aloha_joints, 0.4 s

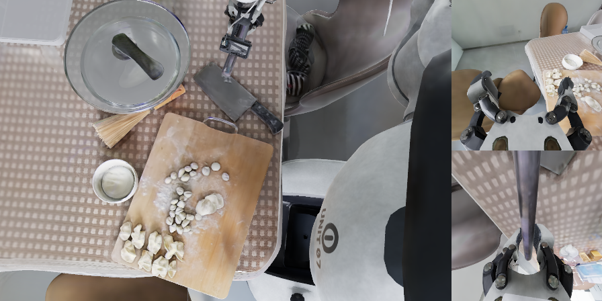R joints 10 0 -31 -99 -55 -53 36, 285 -496 56, 0 1 -100, 98 -20 0, 24. L joints 127 -79 -94 -136 78 -3 -15, 357 247 209, 96 -14 -24, -15 -99 0, 120. Camera 252 6 910, 3 -20 -98, -99 -15 0
[2.217, -1.373, -1.637, -2.379, 1.363, -0.057, -0.255, 1.00, 0.170, 0.000, -0.537, -1.724, -0.966, -0.932, 0.627, 0.20]

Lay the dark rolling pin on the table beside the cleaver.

[2.217, -1.373, -1.637, -2.379, 1.363, -0.057, -0.255, 1.00, 0.085, -0.136, -0.603, -1.392, -1.214, -0.890, 0.230, 0.11]
